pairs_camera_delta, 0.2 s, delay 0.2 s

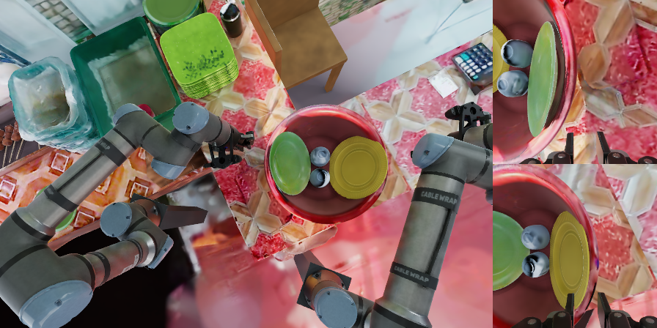R 497 -28 847, -22 12 97, 97 6 22, 24. L -5 -56 954, 42 17 89, -90 21 38, 24. Camera 1382, -10 -15 -98

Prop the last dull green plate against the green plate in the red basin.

R: position x=+10 y=-9 z=-29 rotation rx=-0.2 ry=+0.0 rz=+0.0 grip=-1 | L: position x=-147 y=-6 z=+21 rotation rx=-13.5 ry=-4.4 rz=-29.8 grip=+1
